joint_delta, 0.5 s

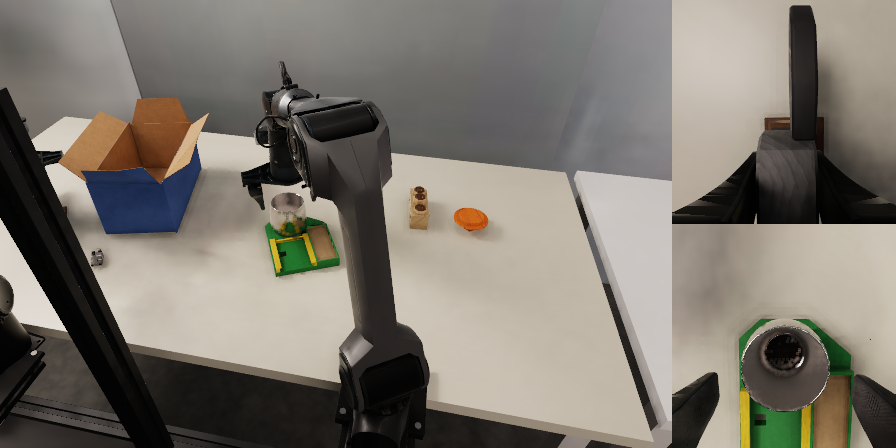R joints 33 113 -85 0 54 7, 373 -65 95, 22 9 -97, 43 -90 1, 93. L joints 32 98 -61 4 45 -12, 310 456 78, 19 14 -97, 58 -81 0, 34. Camera -316 -294 630, 75 15 -64, 20 -98 1

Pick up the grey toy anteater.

R500500500500500500501 L500490490498512503466
